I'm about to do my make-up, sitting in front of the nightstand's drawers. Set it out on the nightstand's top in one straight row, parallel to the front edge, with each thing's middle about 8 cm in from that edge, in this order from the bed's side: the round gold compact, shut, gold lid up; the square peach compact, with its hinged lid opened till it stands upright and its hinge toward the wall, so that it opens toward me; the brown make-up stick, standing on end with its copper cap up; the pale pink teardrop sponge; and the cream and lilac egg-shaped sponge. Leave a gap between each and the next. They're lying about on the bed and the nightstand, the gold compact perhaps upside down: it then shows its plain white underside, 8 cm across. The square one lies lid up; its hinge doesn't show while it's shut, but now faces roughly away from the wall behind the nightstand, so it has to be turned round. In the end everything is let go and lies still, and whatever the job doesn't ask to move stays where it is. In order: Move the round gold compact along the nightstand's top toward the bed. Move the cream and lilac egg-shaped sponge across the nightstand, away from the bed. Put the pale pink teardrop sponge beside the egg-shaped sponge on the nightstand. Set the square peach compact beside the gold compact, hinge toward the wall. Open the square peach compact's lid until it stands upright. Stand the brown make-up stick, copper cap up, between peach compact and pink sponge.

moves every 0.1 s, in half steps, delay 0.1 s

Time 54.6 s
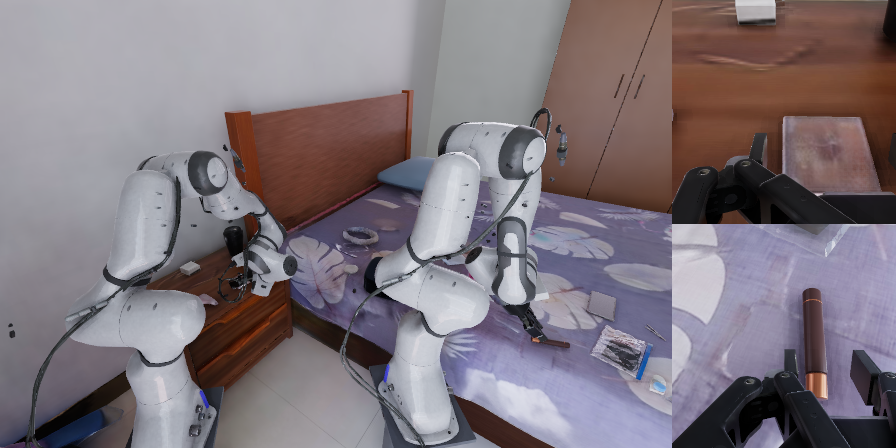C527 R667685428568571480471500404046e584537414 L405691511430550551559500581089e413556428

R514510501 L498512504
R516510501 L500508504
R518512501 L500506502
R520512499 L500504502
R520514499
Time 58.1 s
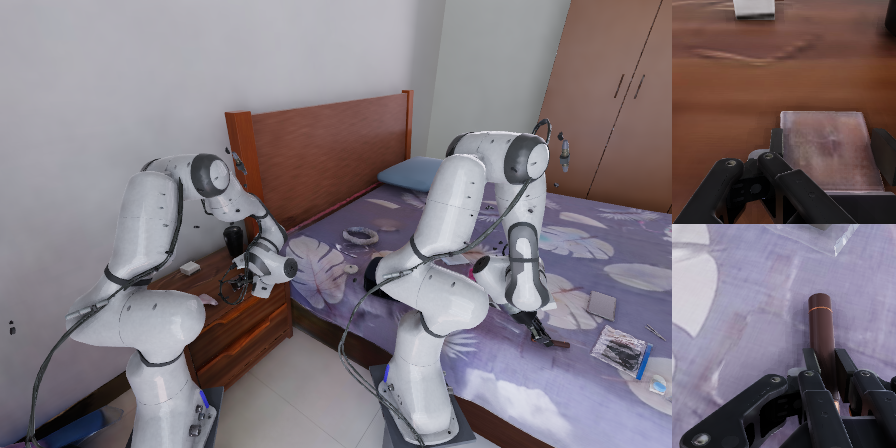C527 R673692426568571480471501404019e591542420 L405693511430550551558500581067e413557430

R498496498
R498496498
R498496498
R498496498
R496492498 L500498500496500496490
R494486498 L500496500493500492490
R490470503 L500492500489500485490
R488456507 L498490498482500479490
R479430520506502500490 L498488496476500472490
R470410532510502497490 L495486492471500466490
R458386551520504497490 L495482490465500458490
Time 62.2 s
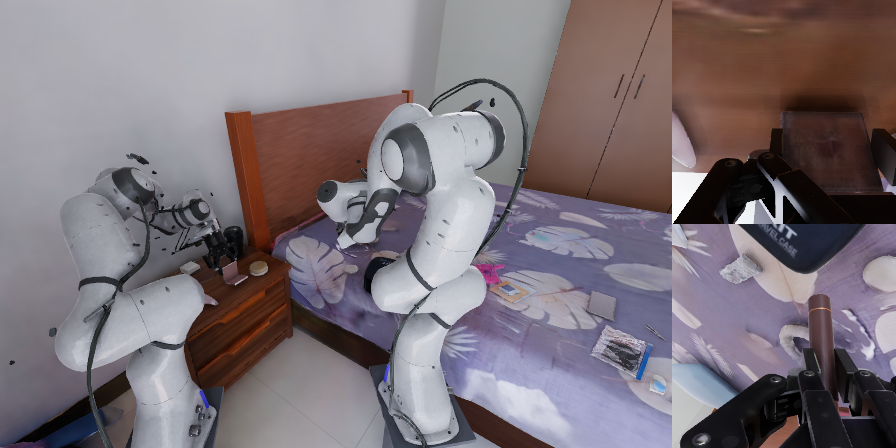C527 R524638510532571563411544495019e549529385 L395688516537589472558502582067e365573428

R304524538514514551490 L522494502499502490490
R312530540512512549490 L522494502499502490490
R322536539509510547490 L518494503499502492490
R348540537507508542490 L514494501499502492490
R368542534505506538490 L514494501499502492490
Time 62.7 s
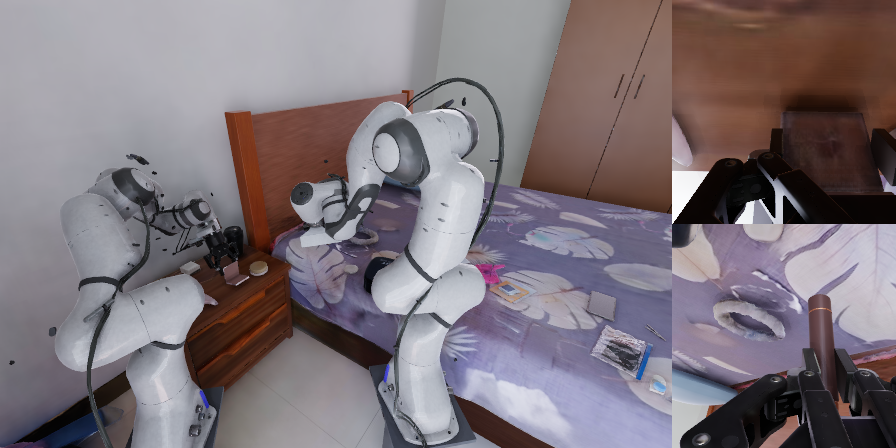C527 R495639514517571569402519504019e546529396 L396688516538588472558501582067e364573428

R400540529502506530490 L514494501499502492490
R422534524500504522490 L514494501499502492490
R445526518499502514490 L514494501500502494490
R461516513499502508490 L510494501
R471512510 L508494501
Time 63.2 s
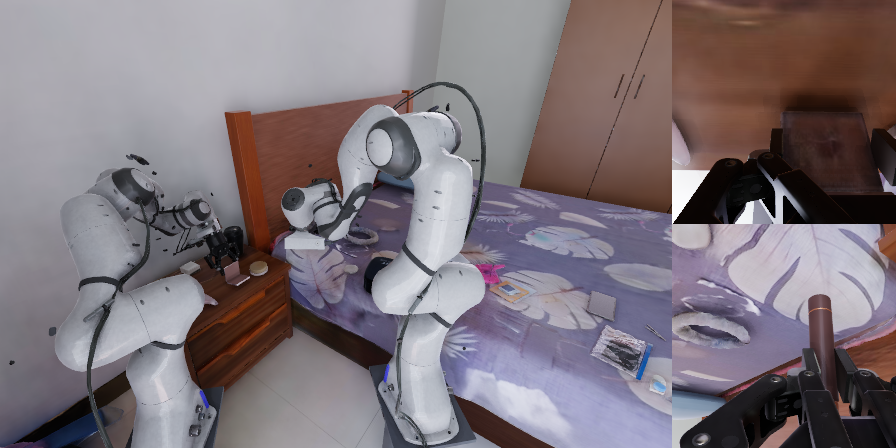C527 R480644517507570571400502507019e544531408 L397688516539588472558501581067e364574429

R477508508 L508494501
R478508506 L508494501
R478508506 L508494501
R478508506 L506494502
R478508506 L504494502
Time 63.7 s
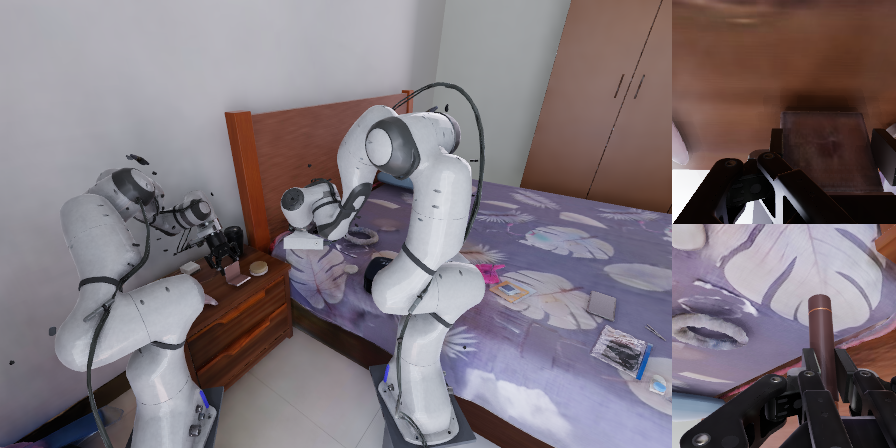C527 R479644518506571571400501507019e543531409 L398688516539588472558500581067e364574429

R478510506 L502496500
R478510506 L502496500
R482510505 L502496500
R486508505 L500496500
R488506505 L500496500
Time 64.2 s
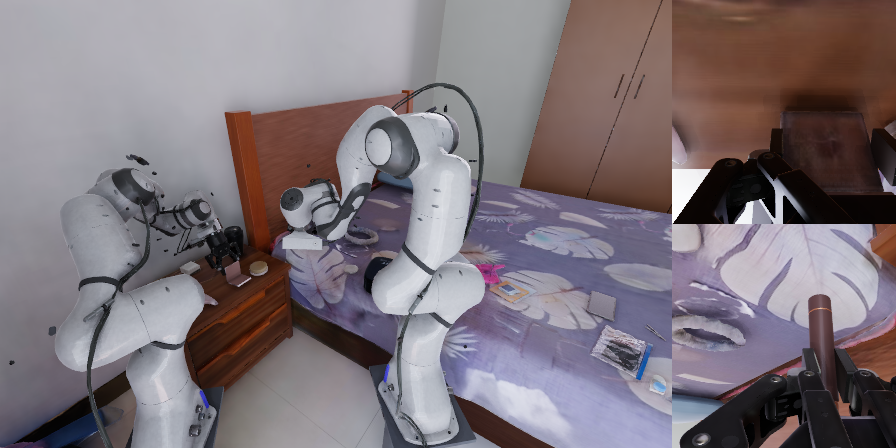C527 R478645518506571570400501507019e543532410 L398688516540587472558500581067e364574429

R490504505 L500496500
R492504505 L500496500
R492504503 L500496500
R494504502 L500496500
R494502502 L498496500
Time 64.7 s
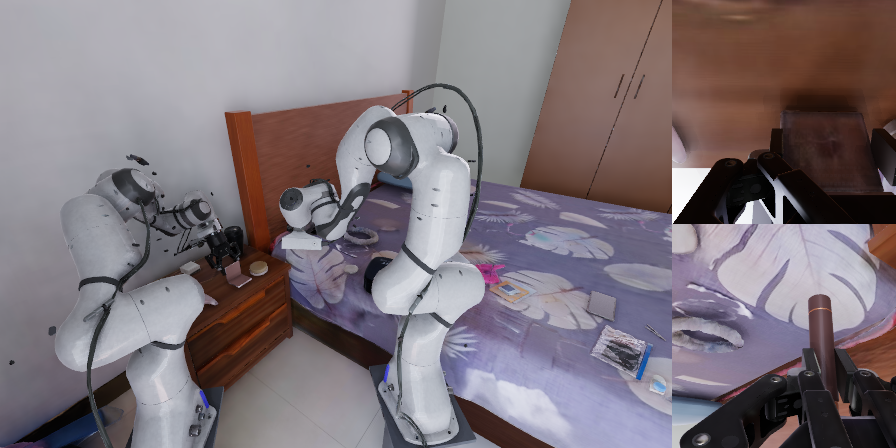C527 R477645518505571570400500507019e543532411 L398688516540587471559500581067e364574429

R494502502
R494502502
R494502502
R494502502
R494502502
R496502504
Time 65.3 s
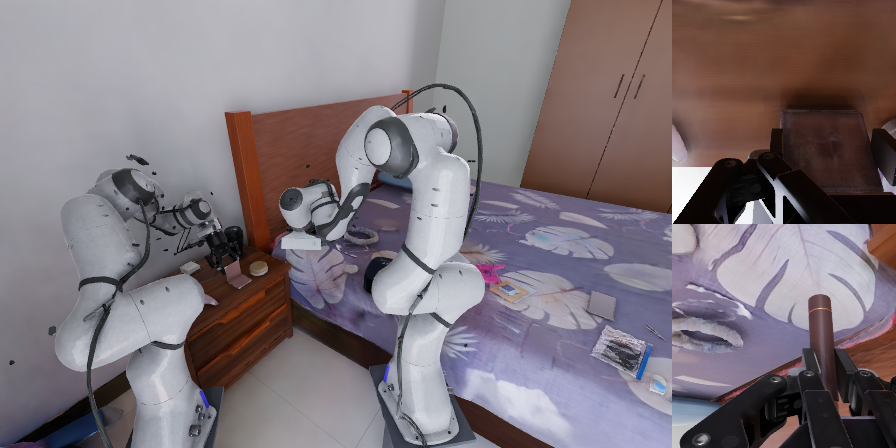C527 R477645518505571570400500507019e543532411 L398687516540587471559500581067e364574429

R498502504
hold
hold
hold
hold
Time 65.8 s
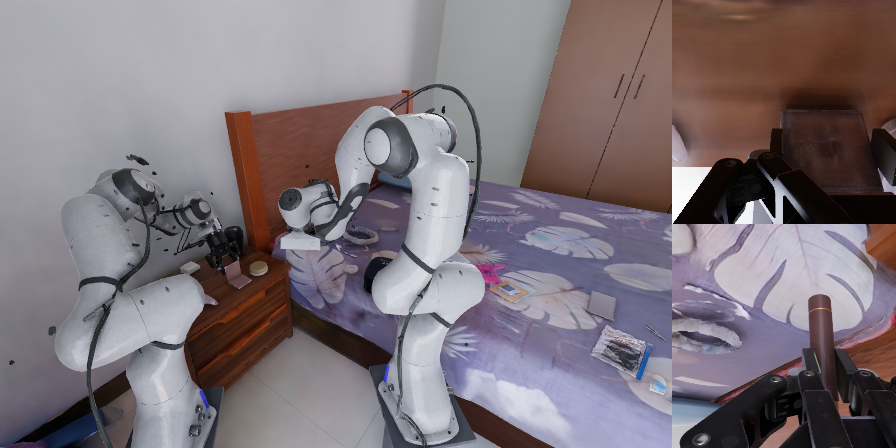C527 R476646518505571570400500508019e543532412 L398687516540587471559500581067e364574429

hold
hold
hold
hold
L500500500498500500522
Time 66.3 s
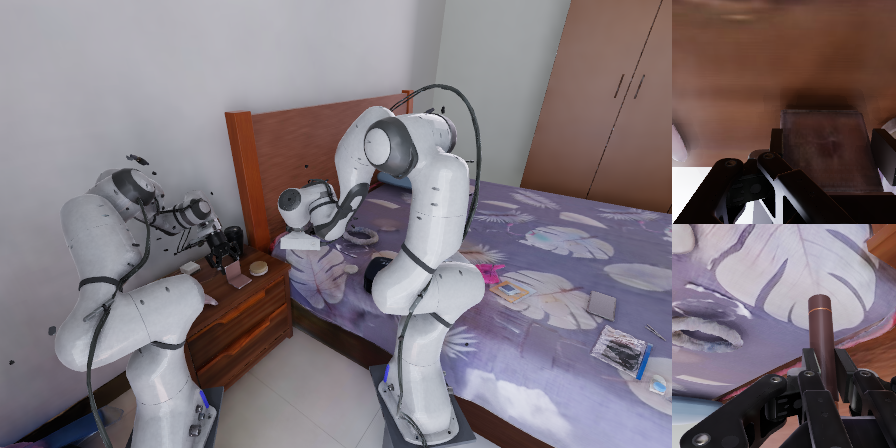C527 R476646518506571570400500508019e543532412 L398687516540587471559500581067e364574429

L500500500498500500522
L500500500500500500522
L500502500500500500516
L500502500500500500506
hold
